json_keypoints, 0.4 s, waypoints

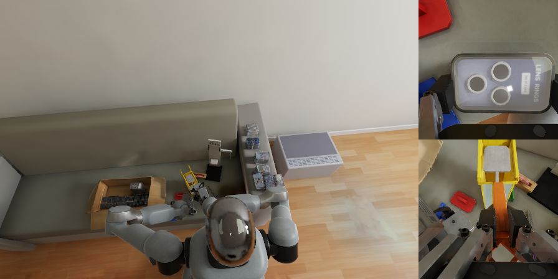R 400 119 217, 61 27 -75, 40 -92 0, 14. L 344 189 11, 26 -11 -96, -40 -92 -1, 84. Camera -102 50 1534, 56 -3 -83, -9 -100 -3
{"right": {"points": [326.6, 87.5, 307.0, 393.1, 135.1, 217.5, 406.6, 103.9, 217.4]}, "left": {"points": [312.3, 201.5, 126.1, 323.3, 141.1, 10.6, 364.3, 236.5, 11.4]}}

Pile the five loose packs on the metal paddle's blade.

{"right": {"points": [326.6, 87.5, 307.0, 395.9, 128.7, 217.6, 403.9, 110.4, 217.5]}, "left": {"points": [310.9, 202.0, 133.8, 330.1, 160.7, 18.5, 354.8, 218.1, 18.9]}}
